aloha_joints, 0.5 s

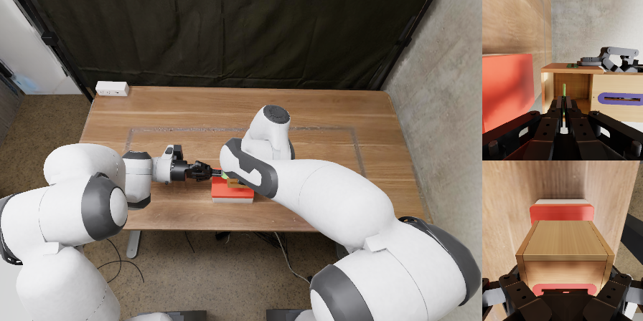R joints 15 5 6 -130 21 139 52, 499 -23 185, 0 26 -97, -100 2 0, 81. L joints 14 30 -8 -124 -77 94 18, 500 60 161, -3 -100 -9, 1 -9 100, 3. Camera 80 -10 1050, 47 -1 -88, -1 -100 1
[0.250, 0.528, -0.145, -2.162, -1.351, 1.643, 0.316, 0.03, 0.259, 0.095, 0.098, -2.276, 0.359, 2.430, 0.905, 0.95]

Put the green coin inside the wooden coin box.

[0.197, 0.527, -0.189, -2.178, -1.426, 1.708, 0.326, 0.00, 0.259, 0.095, 0.098, -2.276, 0.359, 2.430, 0.905, 0.71]
